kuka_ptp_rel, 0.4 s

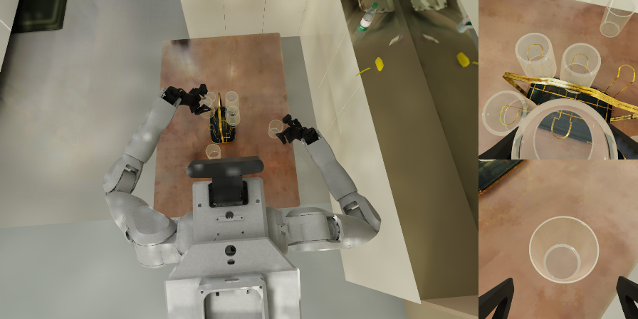R joints 3 -48 16 100 -26 -33 26, 552 -296 128, 55 45 -70, 63 -77 0, 89. L joints 40 38 -44 -85 14 34 59, 664 100 259, 18 -67 -72, -96 -27 1, 71. Camera -33 -21 1410, 32 -2 -95, -7 -100 -1

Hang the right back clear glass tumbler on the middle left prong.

R: PTP_REL {A1 -2.48, A2 1.69, A3 2.43, A4 -3.70, A5 1.36, A6 1.63, A7 0.33}
R: GRIP(90.0)
L: PTP_REL {A1 -0.56, A2 -1.57, A3 -1.43, A4 3.66, A5 -0.69, A6 -2.95, A7 -0.77}
L: GRIP(56.7)
